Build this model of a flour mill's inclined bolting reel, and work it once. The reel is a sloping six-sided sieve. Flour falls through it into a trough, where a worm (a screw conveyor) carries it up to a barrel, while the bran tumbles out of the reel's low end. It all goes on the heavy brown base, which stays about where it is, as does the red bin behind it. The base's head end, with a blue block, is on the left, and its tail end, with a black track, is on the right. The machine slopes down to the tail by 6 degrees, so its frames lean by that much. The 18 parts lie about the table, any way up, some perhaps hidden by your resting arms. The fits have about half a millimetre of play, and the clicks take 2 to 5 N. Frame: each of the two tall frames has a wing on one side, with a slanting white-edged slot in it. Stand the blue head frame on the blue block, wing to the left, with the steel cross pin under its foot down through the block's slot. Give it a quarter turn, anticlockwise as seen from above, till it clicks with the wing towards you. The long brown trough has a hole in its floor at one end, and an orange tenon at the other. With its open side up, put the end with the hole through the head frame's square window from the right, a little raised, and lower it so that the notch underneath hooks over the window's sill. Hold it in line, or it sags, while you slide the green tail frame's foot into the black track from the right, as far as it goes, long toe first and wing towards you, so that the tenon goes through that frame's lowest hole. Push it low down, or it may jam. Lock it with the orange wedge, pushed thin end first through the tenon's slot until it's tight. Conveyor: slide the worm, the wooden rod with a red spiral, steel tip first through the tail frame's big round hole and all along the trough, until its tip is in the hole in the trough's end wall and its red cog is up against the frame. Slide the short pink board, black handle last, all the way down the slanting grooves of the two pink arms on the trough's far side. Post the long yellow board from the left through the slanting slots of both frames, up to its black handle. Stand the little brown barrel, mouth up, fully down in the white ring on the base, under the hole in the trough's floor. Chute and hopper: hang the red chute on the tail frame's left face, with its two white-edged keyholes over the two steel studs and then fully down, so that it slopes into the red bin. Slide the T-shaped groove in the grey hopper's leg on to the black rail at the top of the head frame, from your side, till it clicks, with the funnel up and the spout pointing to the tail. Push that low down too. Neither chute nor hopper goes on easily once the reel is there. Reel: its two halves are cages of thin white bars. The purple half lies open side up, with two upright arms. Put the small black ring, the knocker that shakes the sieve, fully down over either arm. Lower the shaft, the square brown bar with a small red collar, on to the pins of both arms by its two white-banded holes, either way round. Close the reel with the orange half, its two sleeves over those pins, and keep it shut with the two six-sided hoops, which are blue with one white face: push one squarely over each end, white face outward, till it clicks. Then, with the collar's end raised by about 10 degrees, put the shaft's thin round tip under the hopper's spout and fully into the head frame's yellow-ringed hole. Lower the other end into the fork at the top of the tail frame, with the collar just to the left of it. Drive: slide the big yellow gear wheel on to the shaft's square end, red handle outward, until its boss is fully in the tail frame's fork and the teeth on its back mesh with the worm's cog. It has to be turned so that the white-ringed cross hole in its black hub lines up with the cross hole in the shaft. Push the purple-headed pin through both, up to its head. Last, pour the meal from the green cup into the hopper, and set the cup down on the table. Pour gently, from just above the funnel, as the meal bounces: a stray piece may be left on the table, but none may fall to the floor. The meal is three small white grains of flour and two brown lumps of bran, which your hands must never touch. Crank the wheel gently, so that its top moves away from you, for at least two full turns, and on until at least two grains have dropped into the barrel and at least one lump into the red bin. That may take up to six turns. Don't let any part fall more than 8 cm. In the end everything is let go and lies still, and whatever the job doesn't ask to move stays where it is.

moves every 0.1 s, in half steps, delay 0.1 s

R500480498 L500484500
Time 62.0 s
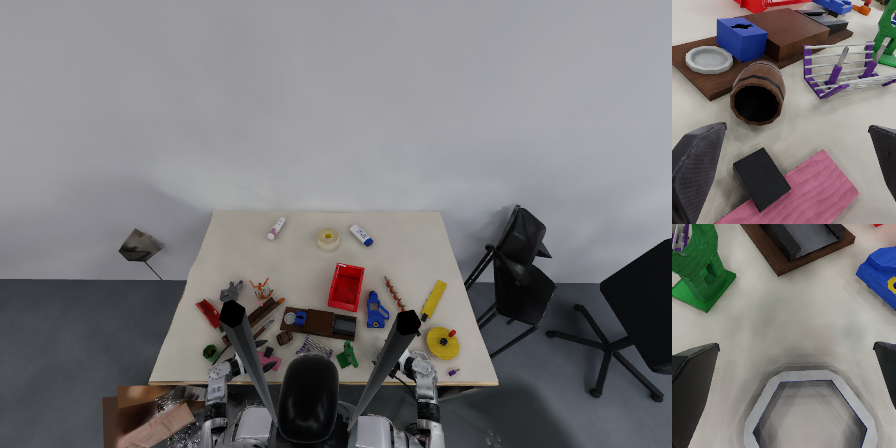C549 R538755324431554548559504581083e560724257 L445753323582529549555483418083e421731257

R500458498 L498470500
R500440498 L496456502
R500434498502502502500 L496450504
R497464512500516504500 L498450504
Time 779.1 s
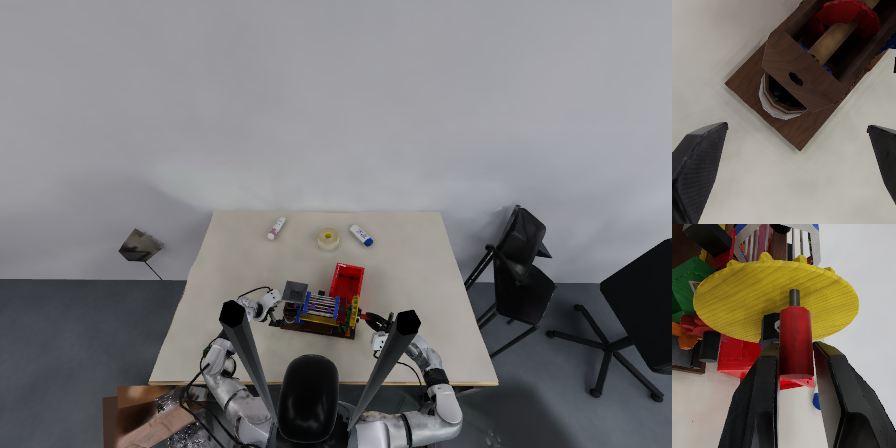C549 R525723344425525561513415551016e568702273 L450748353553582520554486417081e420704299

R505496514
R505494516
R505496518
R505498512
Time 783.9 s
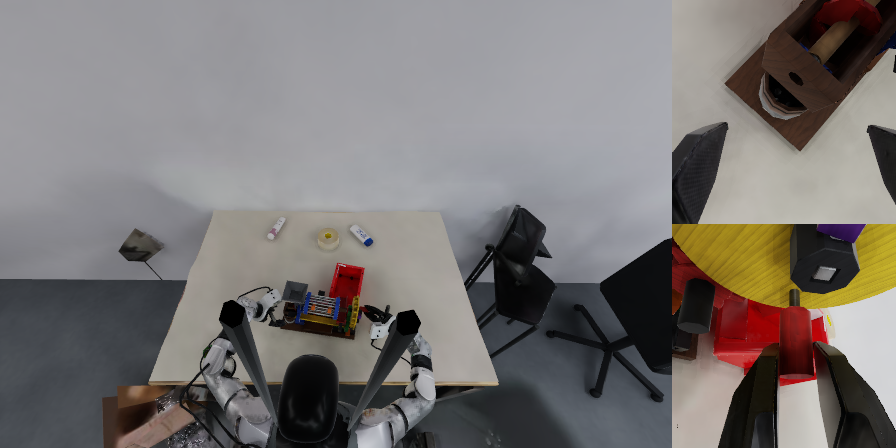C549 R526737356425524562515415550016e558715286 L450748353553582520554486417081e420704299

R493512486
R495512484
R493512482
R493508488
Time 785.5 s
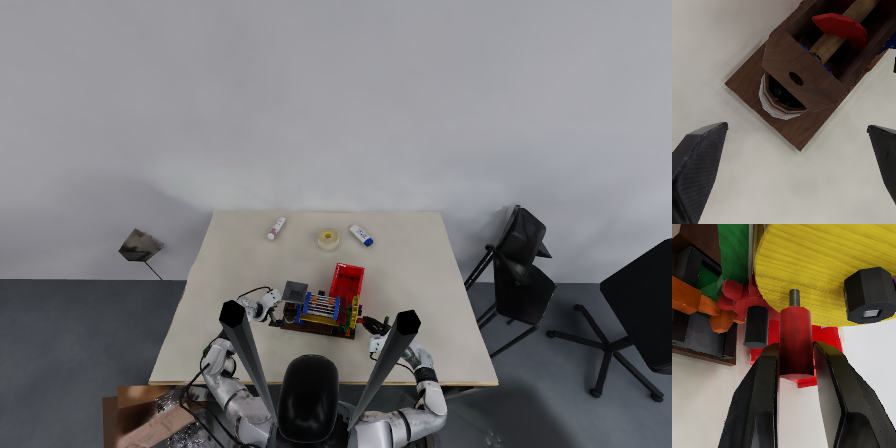C549 R524739346425525562514415551016e563714277 L450748353553582520554486417081e420704299

R497492490
R497492490
R497490488
R497492490
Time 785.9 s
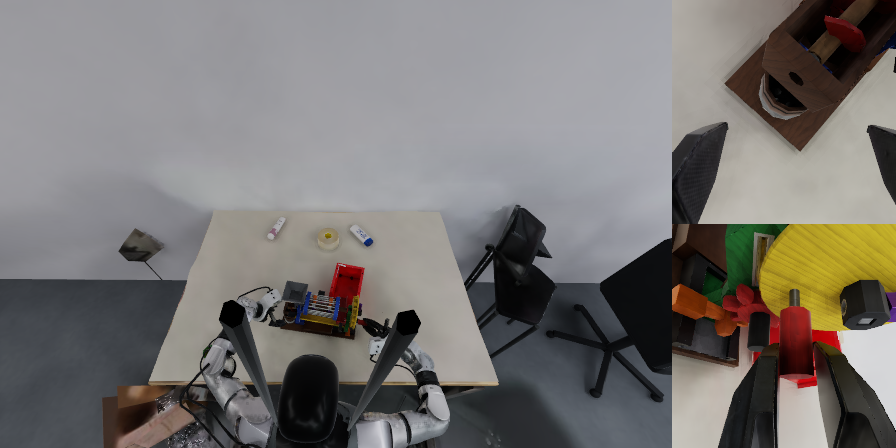C549 R524738344425525561513415551016e564713275 L450748353553582520554486417081e420704299

R498490492
R498488492
R497486490
R498490492
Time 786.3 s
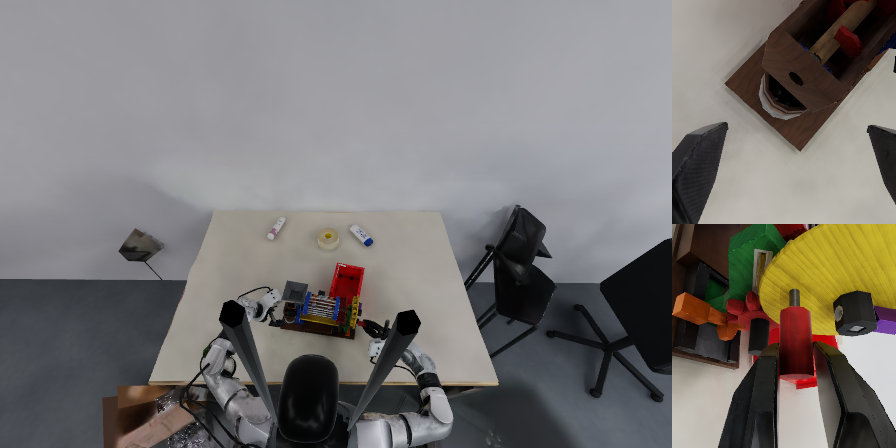C549 R524736342425525561513415551016e565712273 L450748353553582520554486417081e420704299

R500494496
hold
hold
hold
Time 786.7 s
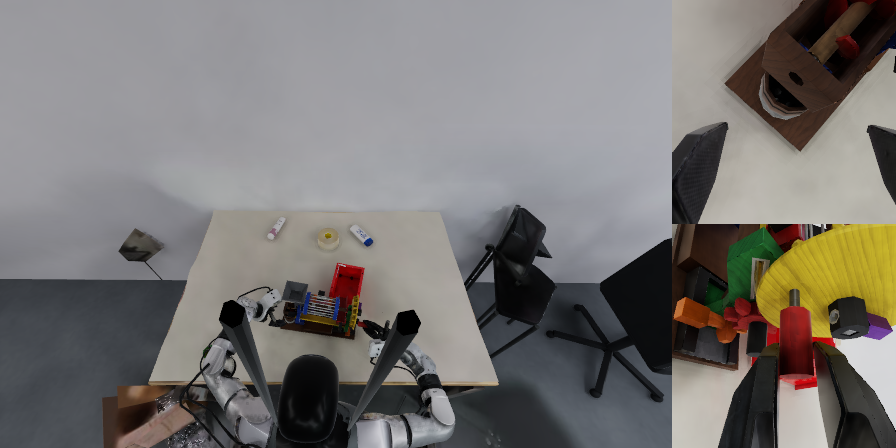C549 R524735342425525562513415551016e566711272 L450748353553582520554486417081e420704299

R500498500500500500525
R500498500500500500525
R500500500500500500520
hold
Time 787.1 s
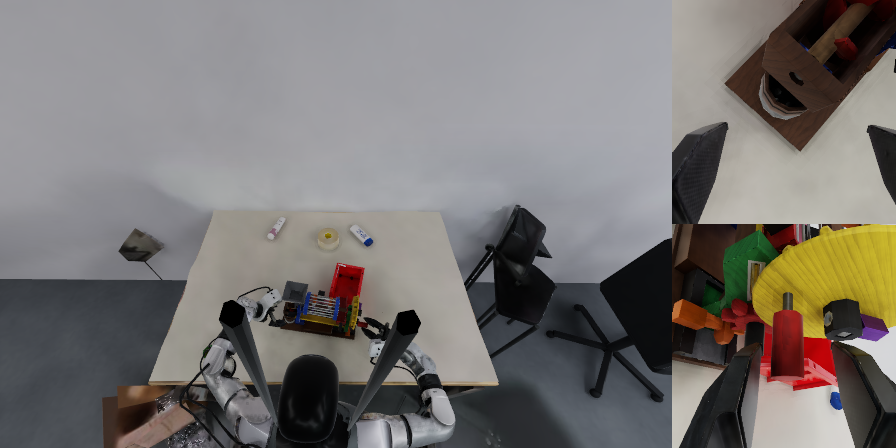C549 R524735342425524562514415550039e566710272 L450748353553582520554486417081e420704299

R515498487
R531494474
R540488468
R539482470
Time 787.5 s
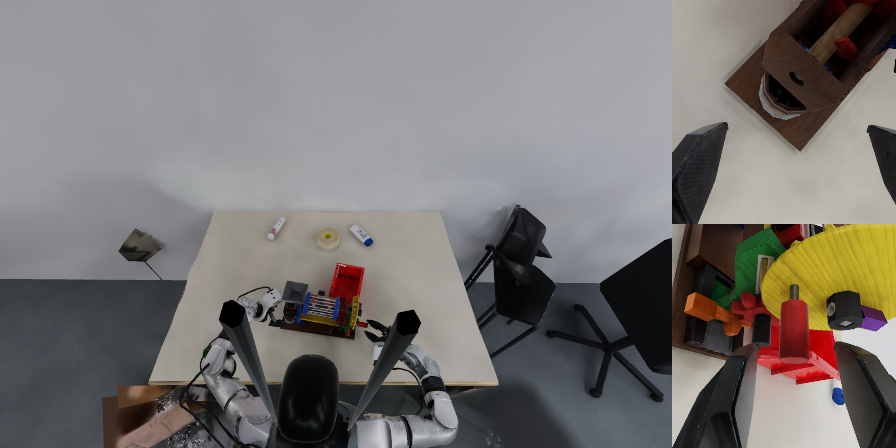C549 R528735338425526561513415551040e567708270 L450748353553582520554486417081e420704299

R533484474
R521488485
R517492489
R517494489
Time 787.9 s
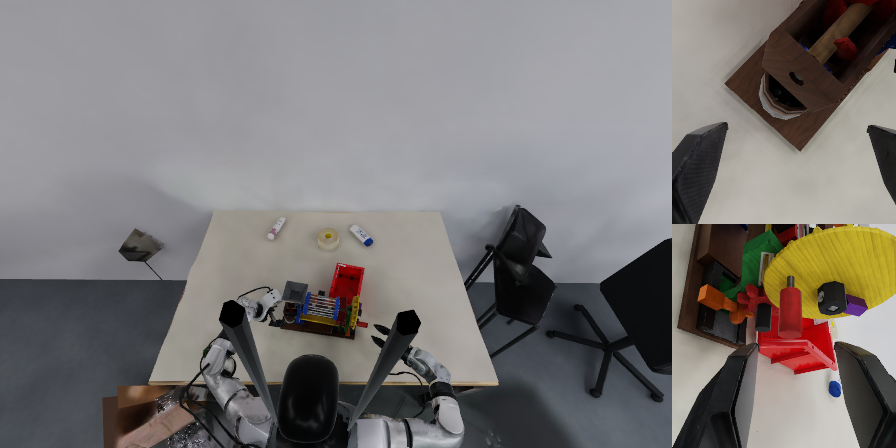C549 R532732335425524561514415551040e568705267 L450748353553582520554486417081e420704299

R519496487
R517494489
R518496491
R518496491
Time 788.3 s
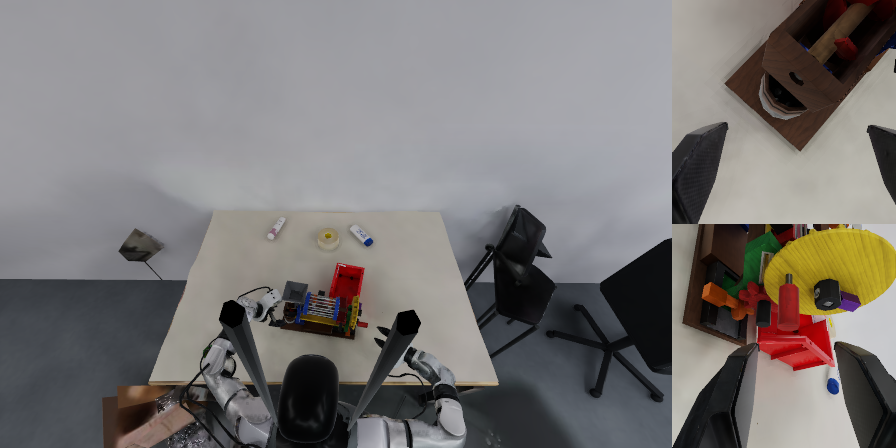C549 R534731332425524561513415551040e569703266 L450748353553582520554486417081e420704299

R517498489
R514498491
R510500495
R506500500
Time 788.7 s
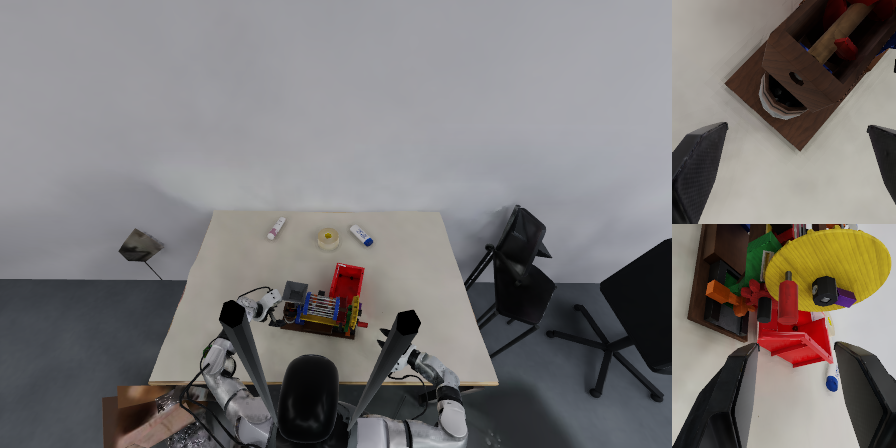C549 R536731331425524561514415550040e569702265 L450748353553582520554486417081e420704299

R506502502
R506502502
R504504502
R502504500
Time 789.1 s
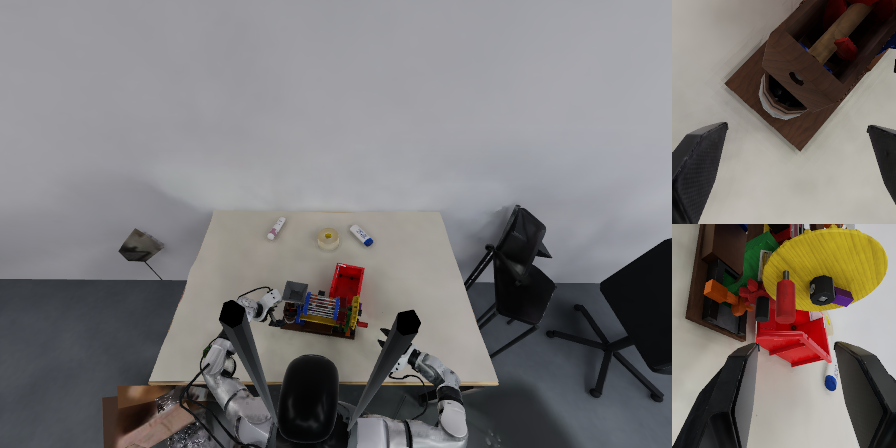C549 R536731331425524561514415550040e569702265 L450748353553582520554486417081e420704299

hold
hold
R493526484493504510461
R484550469487508521461
R482550469487508521474
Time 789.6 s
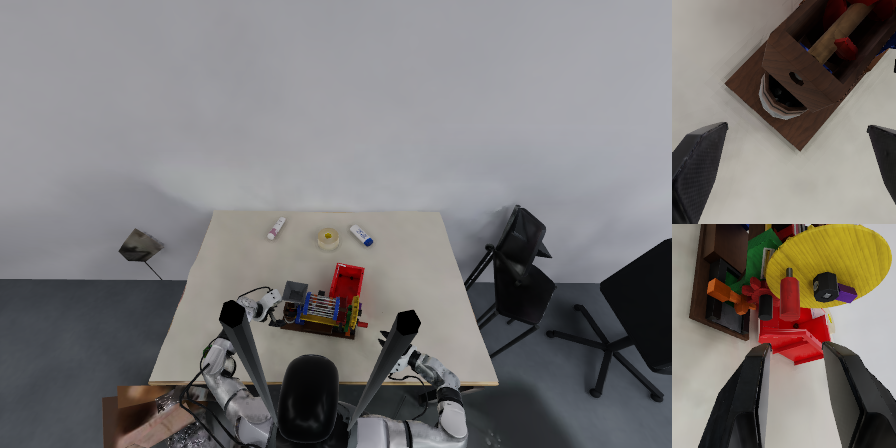C549 R536735329426522563520418553007e569704264 L450748353553582520554486417081e420704299

R479534475487508523494
R479520479487512527500
R484500491488520533500
R488478505490524535500
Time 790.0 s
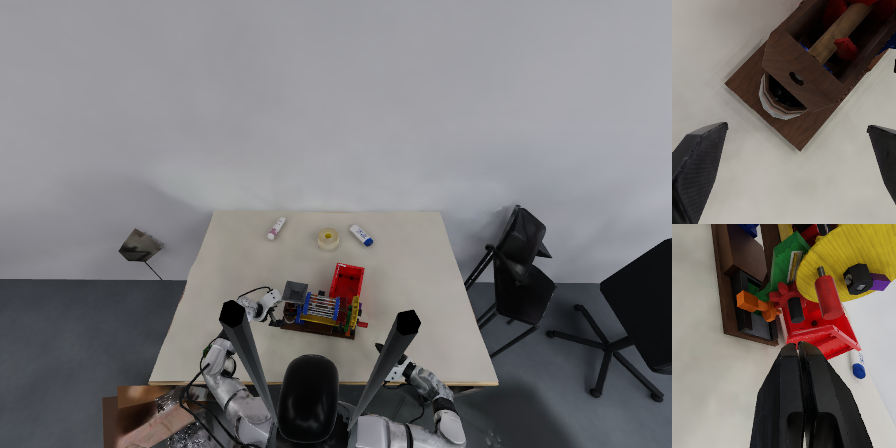C549 R534739325428516567536426557000e568706261 L450748353553582520554486417081e420704299

R493466518488524535500
R493464522486524535500
R491480520482524533500
R489496515480524531500
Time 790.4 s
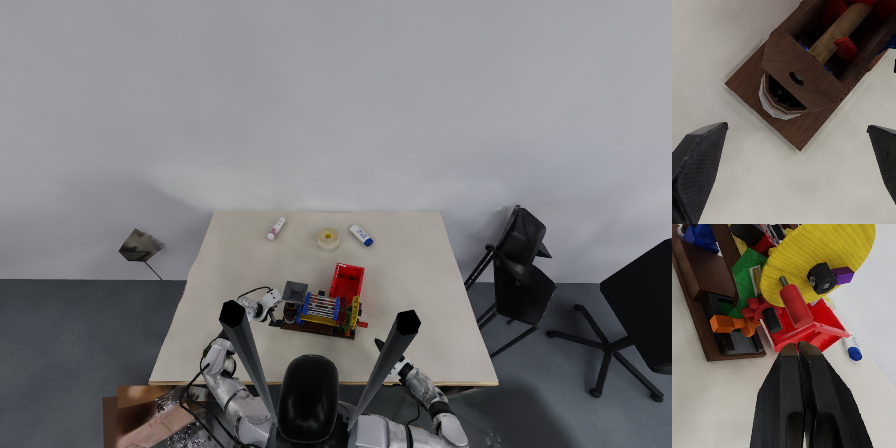C549 R533733329436509577557439555000e568705259 L450748353553582520554486417081e420704299

R482516509478524531500
R478528503476522531500
R466542498476522531500
R460550494475520529500
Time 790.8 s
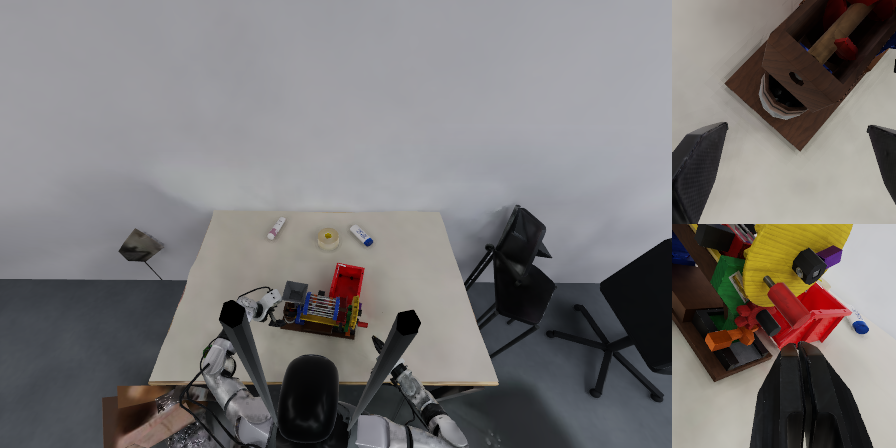C549 R530737331447509584575458551000e567708258 L450748353553582520554486417081e420704299

R448552493477518529500
R439554491477518529500
R438552495478516531500
R438548495477514529500
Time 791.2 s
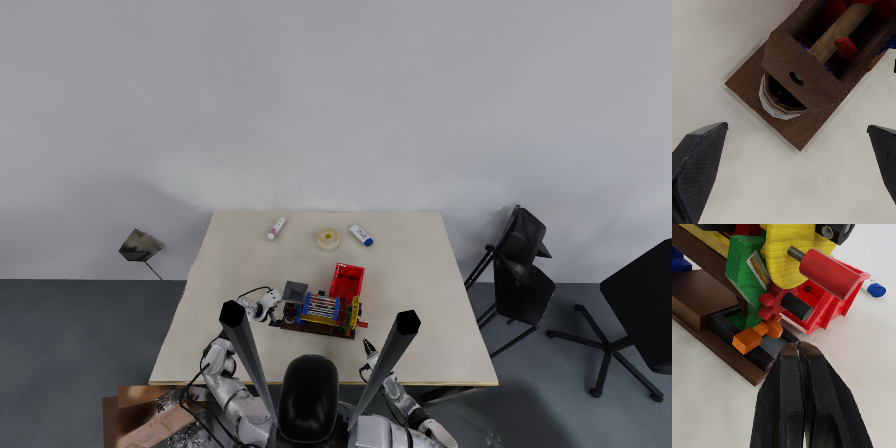C549 R522746331457511590587480544000e564717257 L450748353553582520554486417081e420704299

R458532496485508519500
R462528498487506519500e474538495
R464524502489506521500e472538495
R464524506489508521500
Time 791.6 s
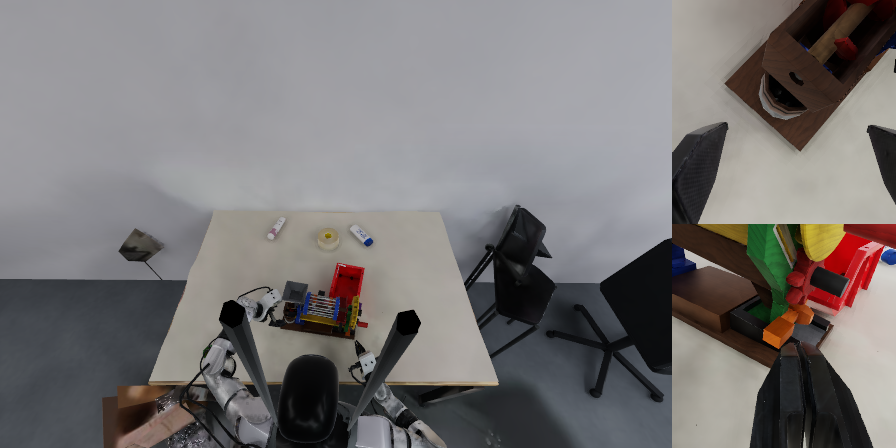C549 R516752331462514591592496539000e560724257 L450748353553582520554486417081e420704299

R476514503493504512500
R478514499493502510500
R478512499495500512500
R476512501495502512500
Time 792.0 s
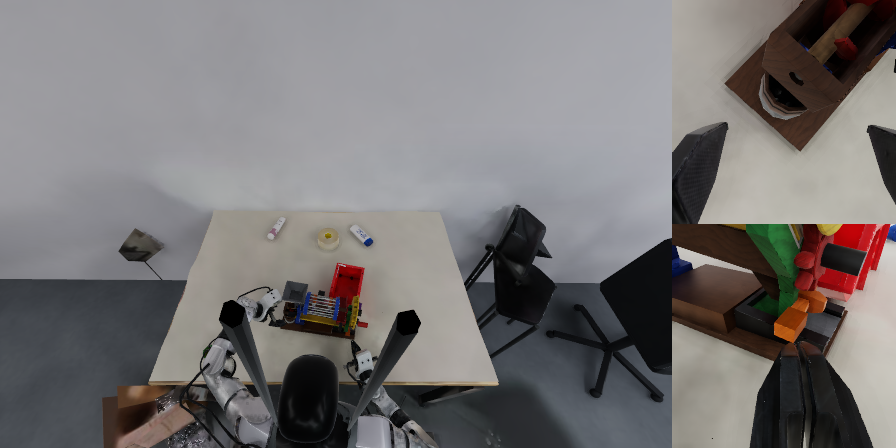C549 R514755333465516592594503535000e556728258 L450748353553582520554486417081e420704299

R476510501495500512500
R476508501497500512500
R476510501495500512500
R476506501497500510500
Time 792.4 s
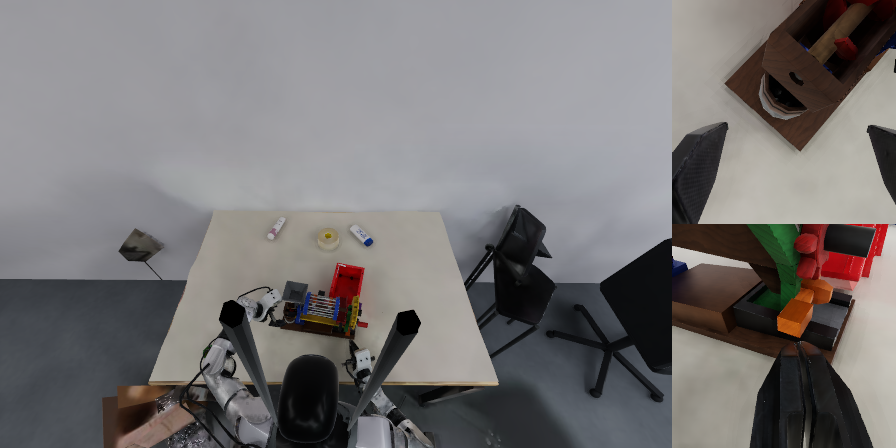C549 R513758334466517593594510532000e554731258 L450748353553582520554486417081e420704299

R480500499498498508500
R482498495
R484496493
R482494493
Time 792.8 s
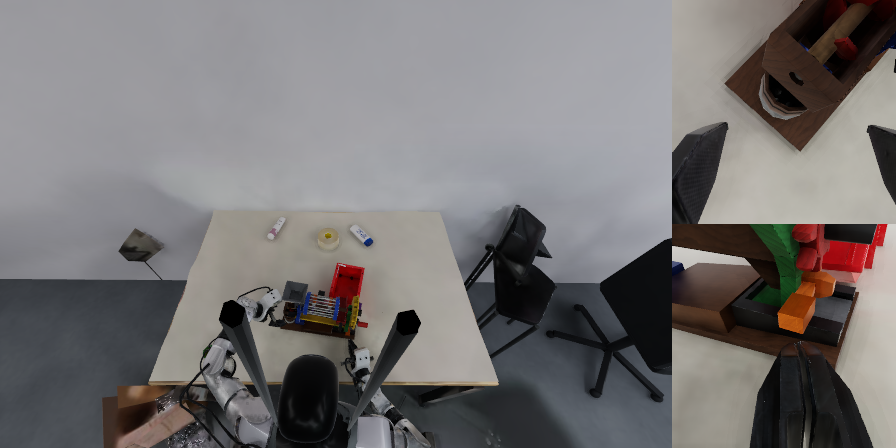C549 R512759335467518593594513531000e553732259 L450748353553582520554486417081e420704299

R482494493
R486494495
R492496496
R496498498
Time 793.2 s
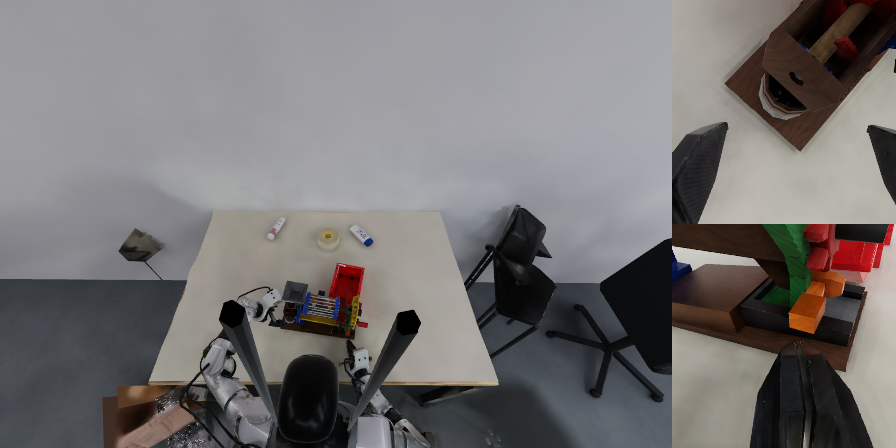C549 R511758334466517592594514532000e553732259 L450748353553582520554486417081e420704299

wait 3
R500500506
R501498512
R501500514
R505502516
